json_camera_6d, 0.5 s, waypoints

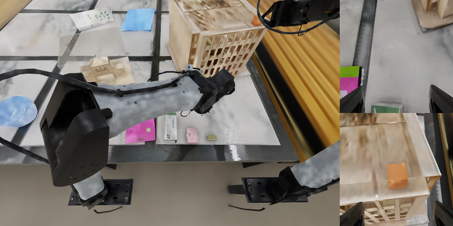R 367 -343 480, -15 -47 87, 99 -14 9, 67. L 48 -73 533, -20 -25 95, 97 5 22, 63. Camera 574, 1 -49 -87
{"right": {"position": [0.367, -0.343, 0.480], "rotation": [-0.074, -0.871, -0.486, 0.986, -0.136, 0.094], "gripper": 0.067}, "left": {"position": [0.048, -0.073, 0.533], "rotation": [0.103, -0.967, -0.235, 0.974, 0.049, 0.222], "gripper": 0.063}}

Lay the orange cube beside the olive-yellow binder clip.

{"right": {"position": [0.373, -0.358, 0.515], "rotation": [-0.130, -0.862, -0.491, 0.969, -0.216, 0.122], "gripper": 0.062}, "left": {"position": [0.048, -0.073, 0.529], "rotation": [0.092, -0.966, -0.240, 0.978, 0.043, 0.203], "gripper": 0.064}}
